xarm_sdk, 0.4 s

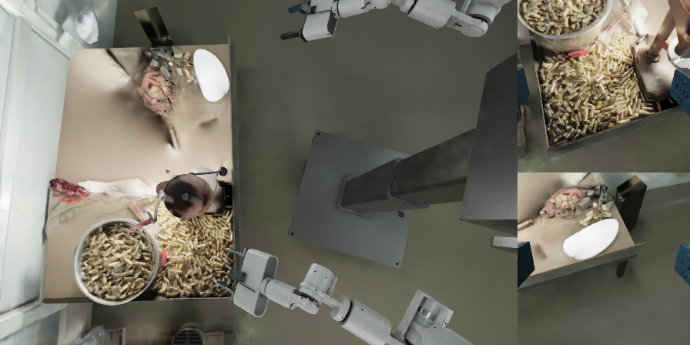R 528 -414 480, 76 1 -65, 0 -100 -2, 94. L 504 417 448, 71 1 -70, 0 -100 -2, 94. Base. Camera 442 256 1466, 4 -15 -99, -96 -27 0
right.set_servo_cartesian([528.0, -413.7, 479.8, -178.3, -49.7, -1.3])
right.set_gripper_position(850)
left.set_servo_cartesian([503.6, 417.3, 448.2, -178.6, -45.4, -0.9])
left.set_gripper_position(850)
base.move(0.0, 0.0, 0.0)

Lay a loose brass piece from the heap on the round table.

right.set_servo_cartesian([528.0, -413.7, 479.8, -178.3, -49.8, -1.3])
left.set_servo_cartesian([503.8, 417.5, 448.4, -178.5, -45.4, -0.9])
base.move(19.2, 1.0, -1.2)
